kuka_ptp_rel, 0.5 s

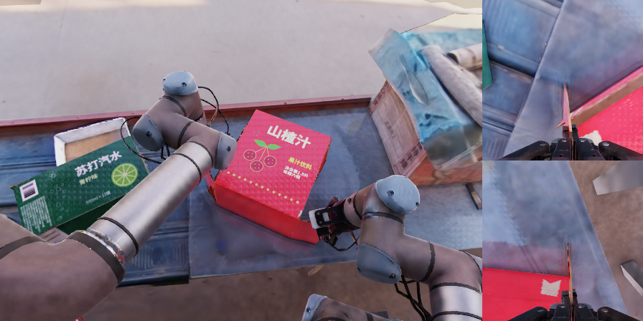R joints 67 -124 141 -107 -74 -89, 299 -213 156, 12 27 -96, -92 40 0, 3. L joints 59 -73 96 -105 -102 126, 504 93 156, -24 -11 -97, 40 -92 0, 3. Camera 60 25 995, 48 -4 -87, -8 -100 0

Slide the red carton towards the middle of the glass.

R: PTP_REL {A1 1.38, A2 0.04, A3 0.29, A4 -1.07, A5 -0.01, A6 2.23}
R: GRIP(0.1)
L: PTP_REL {A1 0.30, A2 0.36, A3 -0.50, A4 0.45, A5 0.42, A6 0.85}
L: GRIP(0.0)
